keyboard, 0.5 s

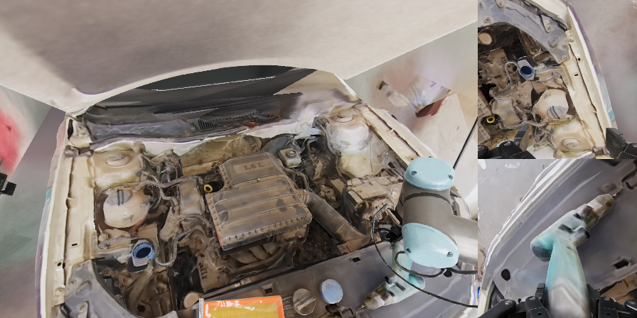R 450 616 393, 27 96 10, -92 23 32, 51. L -470 342 338, 4 88 48, -100 2 4, 88. Camera 776, 0 62 78, 100 0 0

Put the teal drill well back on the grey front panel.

R> d2 f35 w40 k19 e3 l1 x40
